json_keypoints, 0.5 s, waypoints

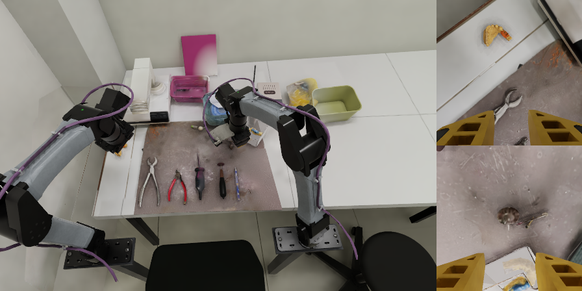R 361 -132 69, 11 3 -99, 91 41 11, 36. L 306 246 179, 39 11 -91, 75 -62 24, 22. Camera -184 -47 891, 53 -2 -85, -6 -100 -2
{"right": {"points": [348.5, -135.4, 188.6, 336.0, -143.7, 66.3, 386.6, -121.0, 72.4]}, "left": {"points": [259.1, 232.4, 289.2, 321.4, 233.1, 184.5, 289.9, 259.0, 174.3]}}

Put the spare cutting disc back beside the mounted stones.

{"right": {"points": [350.9, -127.0, 186.6, 336.9, -131.2, 64.3, 387.4, -108.7, 70.4]}, "left": {"points": [259.9, 239.8, 281.4, 314.4, 235.9, 172.5, 283.0, 262.4, 164.0]}}
